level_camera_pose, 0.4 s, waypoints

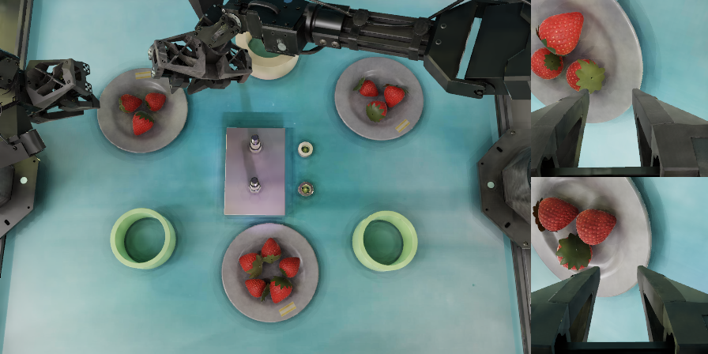R -126 720 315, -49 87 -11, 85 50 18, 25. L -284 714 279, 40 91 7, -90 41 -17, 28. Camera 793, 1 97 22, 100 -1 0
R469680329451587489585550518025 L429678320540591507410541483028

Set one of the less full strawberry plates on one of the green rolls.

R468677330448585490583553518025 L429679320540591507411541481027
